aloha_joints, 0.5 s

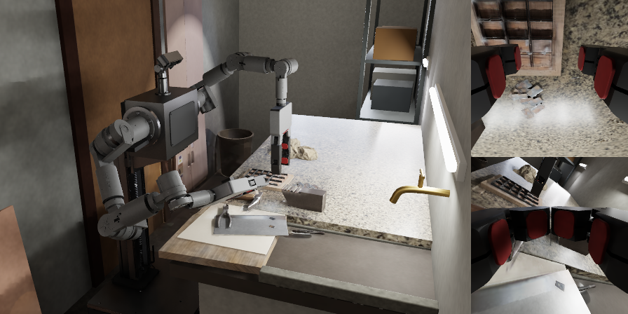R joints 129 -59 79 87 103 -76 94, 479 -166 107, 27 94 -21, 84 -13 53, 1. L joints 150 -101 -99 -29 2 -88 -10, 487 182 57, 3 0 -100, 12 99 1, 106. Camera 936 -1679 798, -32 88 -34, 94 34 0
[2.624, -1.768, -1.723, -0.504, 0.041, -1.539, -0.179, 1.00, 2.257, -1.027, 1.383, 1.522, 1.796, -1.322, 1.633, 0.01]

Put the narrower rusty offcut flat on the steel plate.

[2.624, -1.762, -1.724, -0.503, 0.041, -1.535, -0.177, 1.00, 2.292, -0.990, 1.390, 1.453, 1.811, -1.358, 1.662, 0.00]
